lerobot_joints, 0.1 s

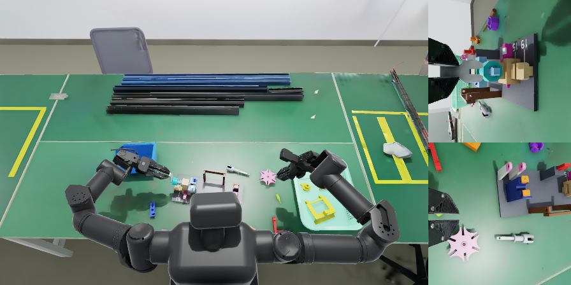R joints 81 -88 -80 -123 -36 39 60, 388 -321 233, 12 41 -91, 96 -27 1, 10. L joints 117 114 95 -76 -130 22 75, 411 246 177, -12 -85 -51, 99 -15 1, 17. Camera -161 -12 1384, 54 1 -84, 1 -100 -1
{"right_j1.pos": 81.1, "right_j2.pos": -88.0, "right_j3.pos": -80.0, "right_j4.pos": -123.3, "right_j5.pos": -35.8, "right_j6.pos": 38.8, "right_j7.pos": 59.6, "right_grip.pos": 9, "left_j1.pos": 116.7, "left_j2.pos": 113.9, "left_j3.pos": 94.7, "left_j4.pos": -75.9, "left_j5.pos": -129.7, "left_j6.pos": 22.4, "left_j7.pos": 74.7, "left_grip.pos": 16}

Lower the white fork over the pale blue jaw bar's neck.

{"right_j1.pos": 81.1, "right_j2.pos": -88.0, "right_j3.pos": -80.0, "right_j4.pos": -123.3, "right_j5.pos": -35.8, "right_j6.pos": 38.8, "right_j7.pos": 59.6, "right_grip.pos": 10, "left_j1.pos": 117.4, "left_j2.pos": 114.4, "left_j3.pos": 94.6, "left_j4.pos": -75.0, "left_j5.pos": -129.7, "left_j6.pos": 23.5, "left_j7.pos": 74.7, "left_grip.pos": 0}
